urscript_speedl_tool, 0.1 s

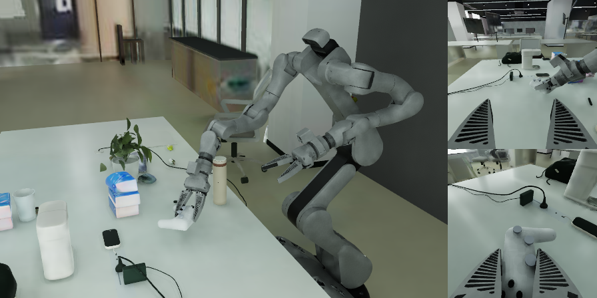R -147 829 1505, -28 70 -66, -92 1 39, 69. L 183 650 1511, -86 39 -32, -34 1 94, 119. Camera 924, 0 34 94, 100 0 0

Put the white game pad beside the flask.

speedl(in_tool([0.071, -0.143, 0.067, 0.04, 0.12, 0.04]), a=5) # right
rq_move(195) # right
speedl(in_tool([0.000, 0.000, 0.000, 0.00, 0.00, 0.00]), a=5) # left
rq_move(3) # left
